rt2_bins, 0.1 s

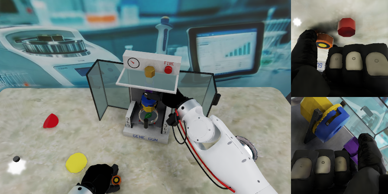R 575 -29 238, 26 95 -17, -96 27 3, 22, tips -33 -108 211, -34 -153 209, -15 -109 143, -2 -110 132, 8 -111 124. L 327 98 11, 17 -56 -81, 96 28 1, 30, tips -27 106 210, -28 158 208, -10 112 139, 3 112 130, 13 114 120. Camera 74 -14 715, 70 0 -72, -1 -100 0

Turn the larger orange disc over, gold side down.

0 128 128 127 127 128 129 153 128 129 128 128 128 128 128 128 128 128 128 128 128 128 128 128 128 128 128 128 128 216 128 128 128 128 128 128 128 128 128 128 128 128 128 128 128
